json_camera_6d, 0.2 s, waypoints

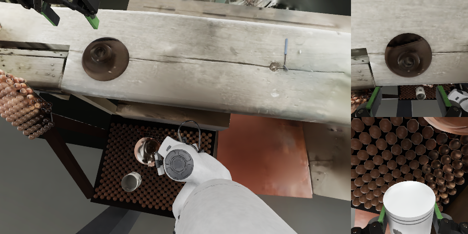R 56 157 719, 14 15 98, -27 -95 18, 69. L -226 -213 389, 4 21 98, 99 12 -7, 91. Camera 800, -2 -19 -98
{"right": {"position": [0.056, 0.157, 0.719], "rotation": [-0.953, 0.287, 0.097, -0.267, -0.946, 0.183], "gripper": 0.069}, "left": {"position": [-0.226, -0.213, 0.389], "rotation": [0.129, -0.970, 0.206, 0.991, 0.117, -0.071], "gripper": 0.091}}

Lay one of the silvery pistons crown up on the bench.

{"right": {"position": [0.048, 0.130, 0.635], "rotation": [-0.951, 0.290, 0.105, -0.268, -0.946, 0.185], "gripper": 0.028}, "left": {"position": [-0.226, -0.214, 0.389], "rotation": [0.128, -0.970, 0.205, 0.991, 0.115, -0.072], "gripper": 0.091}}
